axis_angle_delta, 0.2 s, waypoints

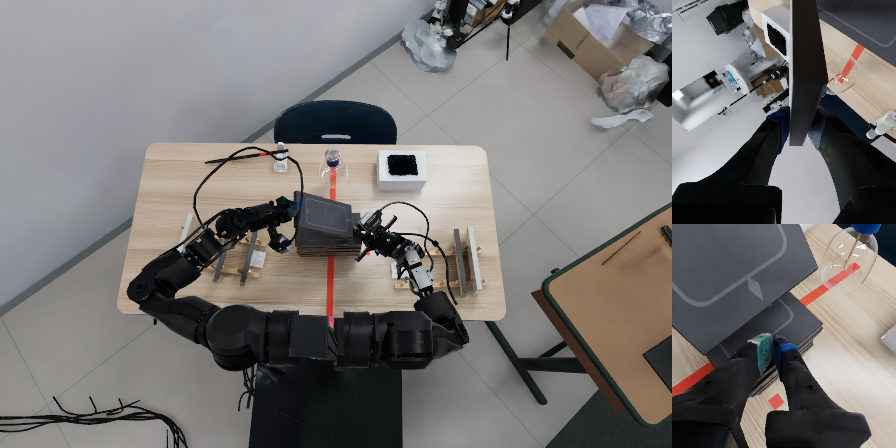R 324 -80 149, 54 64 -55, 76 -66 -1, 0. L 331 73 287, 46 -67 -59, -1 66 -75, 13. Camera -37 -37 1210, 33 1 -94, 1 -100 -1

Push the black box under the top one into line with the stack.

right position: 0.0 -0.6 -0.5; rotation: -0.92 0.35 -0.17 1.5
left position: -0.3 -0.2 -0.9; rotation: -0.44 0.83 -0.35 1.2; gripper: 0.0
